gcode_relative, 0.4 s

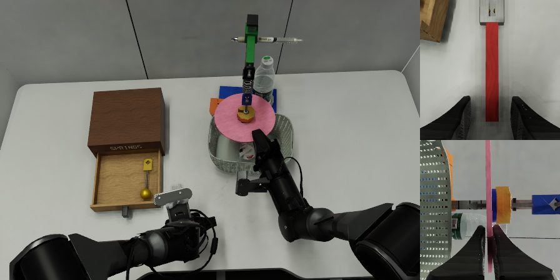R 410 -90 165, 96 27 -8, 8 0 100, 3. L 251 89 25, 39 9 -92, 22 -98 0, 31. Camera 11 6 880, 48 2 -88, -2 -100 -3

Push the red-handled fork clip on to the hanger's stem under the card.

T1 G91 G1 X0.0 Y0.0 Z0.0 A0.0 B0.0 C0.0 S0.0
T2 G91 G1 X-0.1 Y-0.3 Z-7.2 A0.0 B0.0 C0.0 S31.6
